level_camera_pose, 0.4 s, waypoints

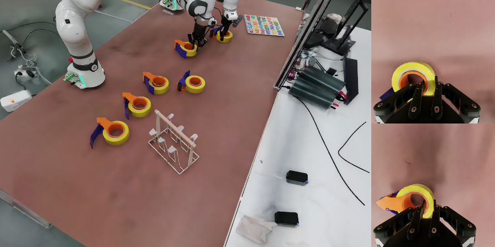R 116 816 1232, -11 99 -3, 91 9 -41, 27. L 329 845 1430, 0 100 0, -49 -1 -87, 29. Camera 873, 5 80 60, 100 -6 0
R529704558489599497591509459027 L582711608500600500451499413029

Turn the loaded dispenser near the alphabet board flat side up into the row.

R528706560489599501589511457051 L582711608499600500451500413000
